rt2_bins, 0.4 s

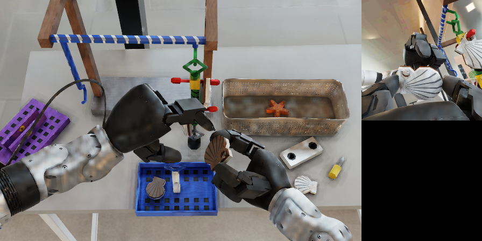R 296 -26 167, 10 80 60, 94 13 -33, 56, tips -24 65 126, -23 130 118, -53 60 57. L 302 14 186, 15 -70 -70, 34 -63 70, 60, tips 6 47 129, 6 116 134, 42 40 58. Camera -3 -1 702, 55 5 -83, 6 -100 -2

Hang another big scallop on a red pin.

0 134 115 125 100 134 137 221 128 128 128 128 128 128 128 128 128 129 165 147 126 129 126 76 128 128 128 128 128 128 128 128 128
